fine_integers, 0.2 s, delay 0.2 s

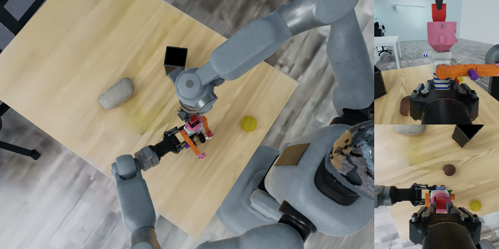R 398 33 320, 1 0 -100, -34 -94 0, 24. L 391 34 155, -33 -90 -27, -94 35 0, 37. Camera 251 250 1356, 14 -18 -97, -82 -57 -1
39768,3340,32033,-30899,5480,-70,2441,39112,3360,15528,11023,-15791,8374,3745

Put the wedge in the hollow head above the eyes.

39696,3294,30570,-30953,5460,-66,0,39124,3356,15529,11023,-15794,8360,0
